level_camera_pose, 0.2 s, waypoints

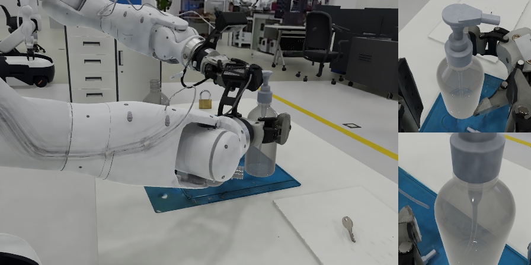R 132 238 671, 52 11 85, 85 -1 -52, 101. L 100 164 704, 64 25 -72, -74 -3 -67, 83. Camera 355, 0 36 93, 100 0 0
R533559418552511585585499448101 L525541426564525428426497433083

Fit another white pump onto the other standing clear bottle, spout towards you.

R529557412552510585586498448102 L515535432566539435430500429102
